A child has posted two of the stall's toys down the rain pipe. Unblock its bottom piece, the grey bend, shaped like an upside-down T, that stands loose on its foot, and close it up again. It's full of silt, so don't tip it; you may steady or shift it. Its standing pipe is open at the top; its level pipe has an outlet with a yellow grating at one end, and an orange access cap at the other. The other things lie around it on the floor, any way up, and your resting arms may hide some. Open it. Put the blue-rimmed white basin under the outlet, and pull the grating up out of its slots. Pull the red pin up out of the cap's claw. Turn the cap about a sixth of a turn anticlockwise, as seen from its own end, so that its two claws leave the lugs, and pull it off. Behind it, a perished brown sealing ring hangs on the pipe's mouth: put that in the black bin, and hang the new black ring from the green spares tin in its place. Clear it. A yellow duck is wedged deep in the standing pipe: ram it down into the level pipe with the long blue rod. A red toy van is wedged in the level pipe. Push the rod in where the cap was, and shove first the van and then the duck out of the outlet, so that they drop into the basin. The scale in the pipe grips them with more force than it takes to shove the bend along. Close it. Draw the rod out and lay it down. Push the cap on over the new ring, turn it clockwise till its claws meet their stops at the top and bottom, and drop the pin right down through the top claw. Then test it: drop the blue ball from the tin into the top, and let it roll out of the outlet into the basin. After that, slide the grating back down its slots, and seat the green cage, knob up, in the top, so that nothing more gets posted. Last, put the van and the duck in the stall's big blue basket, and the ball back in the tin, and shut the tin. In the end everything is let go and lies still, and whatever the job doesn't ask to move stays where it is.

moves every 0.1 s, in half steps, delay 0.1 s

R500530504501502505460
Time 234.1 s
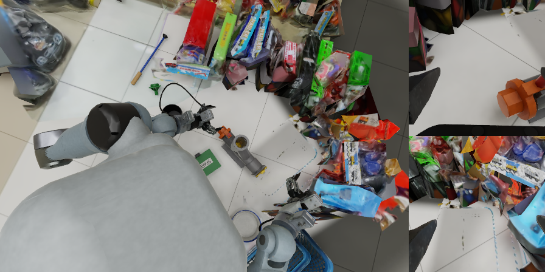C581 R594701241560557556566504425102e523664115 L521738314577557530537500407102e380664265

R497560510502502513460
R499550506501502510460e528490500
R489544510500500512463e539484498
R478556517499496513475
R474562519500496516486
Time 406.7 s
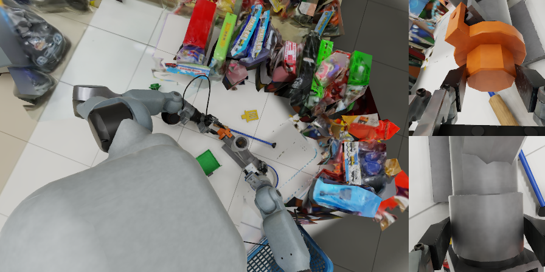C581 R563775255503590543571468563068e575656152 L524769299581545464442562447046e397674308

L501498498512500484490
L501498498511500486490e501494514
L501498498505500491490e503490523
L502498497
hold
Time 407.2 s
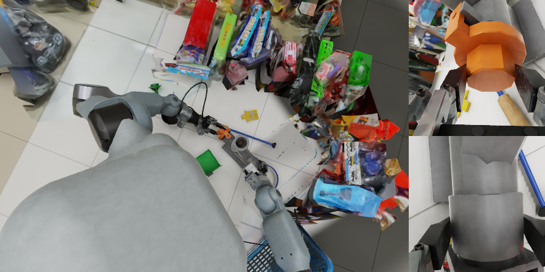C581 R563775255503590543571468563068e575656152 L524769299586540467449571452046e397674308

hold
hold
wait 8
R500500500500500500521 L503498499500500500516
R500500500500500500521 L503496499500500500516
R501500498500500500518 L503496499500500500514
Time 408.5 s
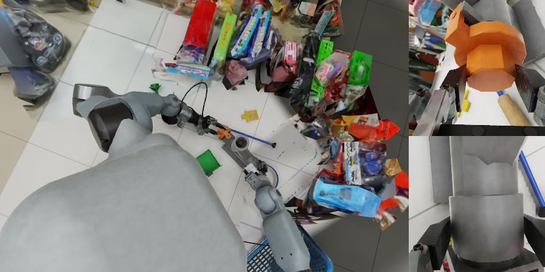C581 R562775256503590543571468563075e575656152 L524769299586540467449571452051e397674308

R509502496501500498506 L500500500500500500505
R509502496
R512502496
R512502496
R512502496
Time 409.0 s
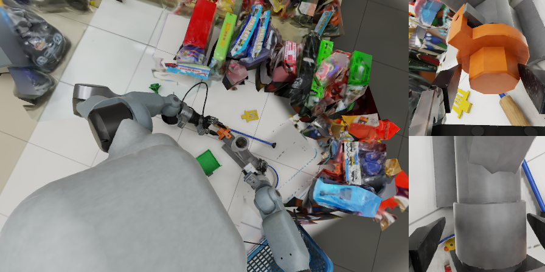C581 R561775256502590544570468564087e575656151 L524769299586540467449571452060e397673309

R512502496
R512480484 L476490509
R507458474 L455478517
R501444475 L440474529504502505500e468436549
R496444479 L442472535508502507500e473424561
R499460486 L459482522506502506500
R499464486 L462488524511502513500
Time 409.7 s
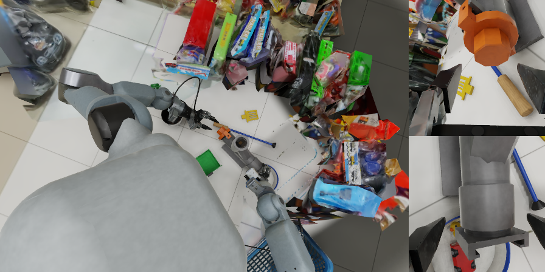C581 R562766250503590544570467563087e575649144 L513764305584543468446571455060e392662317

R500458481 L460488546517502522500
R501464482 L471484543516502517500e496434549
R501480494 L473484537514502515500e500436547
R500494500 L459490541517504522500
L469490535515504518500
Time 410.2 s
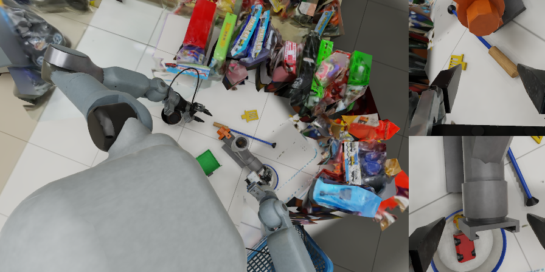C581 R561759247502590544570467563087e574645139 L503763316575561475434567464060e389646327

L473488537514502515500
L461490544517502522500
L470490538515502518500
L470490534515504518500
L454498542518504525500
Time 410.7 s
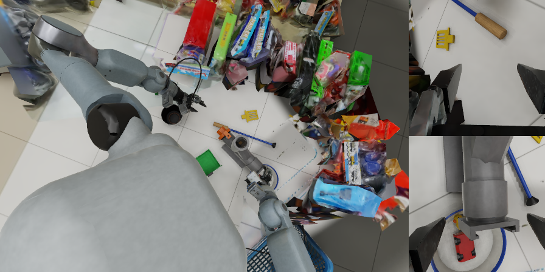C581 R561759247503590544570467563087e574645139 L495762327563576484423559474060e392631337

L471496532514504515500
L468502525513502517500
L451510536519502526500
L471504525514504515500
L470508519512502514500
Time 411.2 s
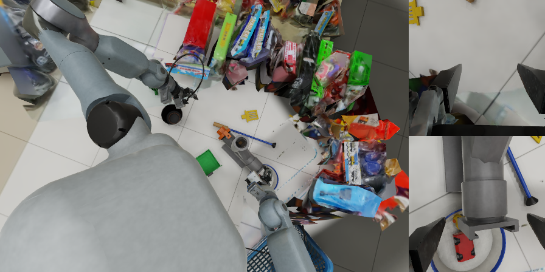C581 R562759247503590544570467563087e574645139 L484763338548588495413547484060e399619345

L452520534519502526500
L471510520513502517500
L473514514512502514500
L452530522519502523500
L464522513513504517500
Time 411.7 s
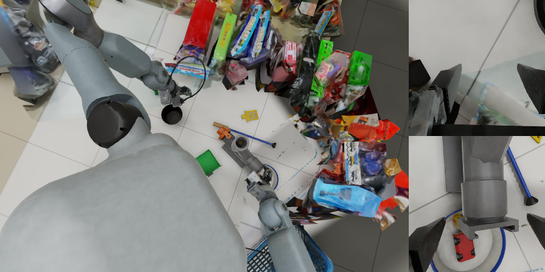C581 R562759247503590544570467563087e574645139 L474768346532595508406532492060e403618348

L475526506511498513500
L460534523518502520500
L466530510511498516500
L472530509512498514500
L469532512514500515500
